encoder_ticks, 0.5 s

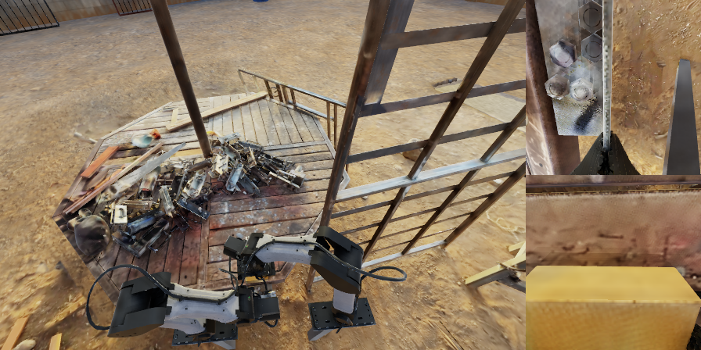R joints 63 103 65 -50 3 61, 153 50 37, 6 1 -100, 2 -100 -1, 85. L joints -87 69 24 -45 -22 -2, 70 94 9, 38 3 -93, -92 -6 -38, 3. Camera -121 32 884, 67 -4 -74, -8 -100 -2
2764,3221,2788,1484,2077,2739,85,1056,2835,2321,1533,1795,2027,3

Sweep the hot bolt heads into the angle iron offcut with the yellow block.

2526,3297,2915,1416,2055,2489,45,1154,2769,2393,1426,1860,2134,0
